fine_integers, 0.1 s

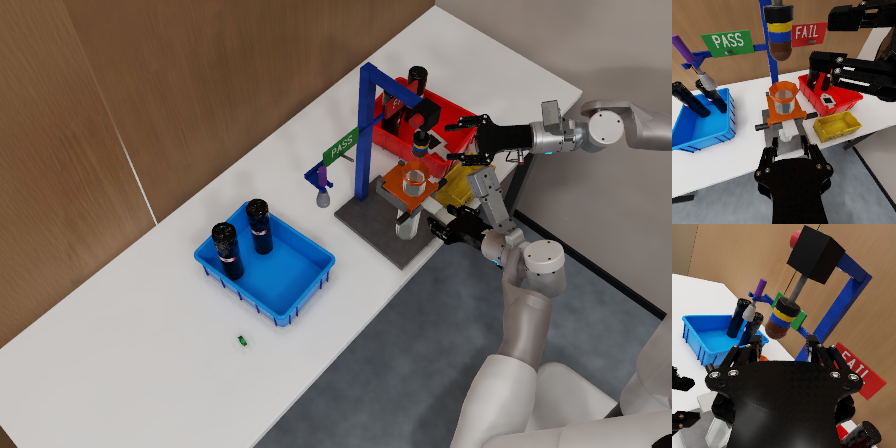R 525 -84 301, 72 69 -8, 64 -62 46, 44. L 482 -28 167, 85 -18 -49, -21 -98 0, 43. Camera 168 610 1183, 37 -40 -84, -73 -68 0
52489,-8367,30064,-17614,-12625,-19880,4442,48159,-2763,16686,26050,-2668,15302,4267

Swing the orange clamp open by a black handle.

52184,-9342,27074,-17335,-14432,-20450,4542,47701,-3344,16187,26221,-2629,15149,4172
